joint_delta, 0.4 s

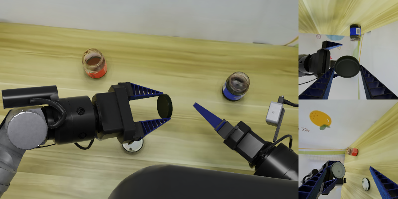R joints 12 -23 8 -113 -96 42 -100, 340 -69 156, 64 74 -18, 12 -34 -93, 99. L joints -2 30 -13 -113 86 52 -26, 335 21 162, 33 -86 -39, 93 37 -2, 57. Camera 123 22 884, 30 4 -95, 12 -99 0

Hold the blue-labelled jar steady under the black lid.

R594569548400836343558501 L364516430393177652054485
